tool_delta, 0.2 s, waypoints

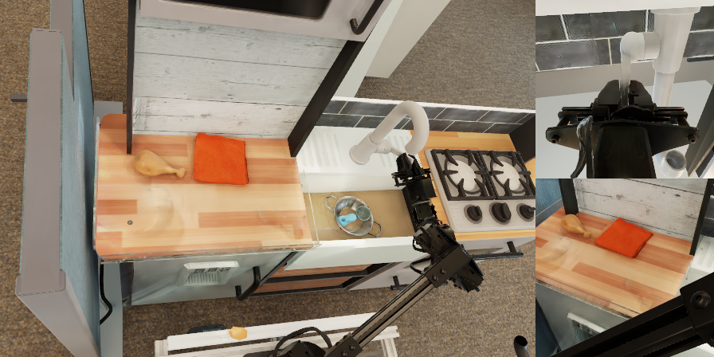R 508 664 463, -27 -16 95, -96 -4 -28, 10. Camera 876, 25 84 47, 96 -29 0

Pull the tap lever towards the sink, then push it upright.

R500500500500500500493
